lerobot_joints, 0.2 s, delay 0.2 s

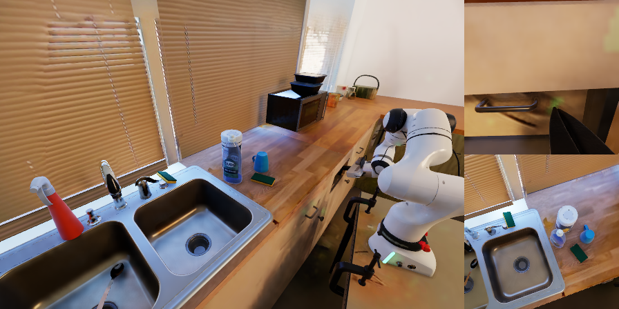R joints -84 58 -1 -100 99 114 -107, 264 -629 89, 93 -20 -32, -21 -98 0, 0. Camera 250 736 855, 48 -73 -49, -84 -54 -1
{"j1.pos": -83.7, "j2.pos": 57.5, "j3.pos": -0.9, "j4.pos": -99.8, "j5.pos": 98.9, "j6.pos": 113.9, "j7.pos": -107.2, "grip.pos": 0}

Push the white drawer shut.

{"j1.pos": -82.6, "j2.pos": 49.1, "j3.pos": -7.6, "j4.pos": -108.2, "j5.pos": 92.5, "j6.pos": 116.3, "j7.pos": -104.4, "grip.pos": 50}
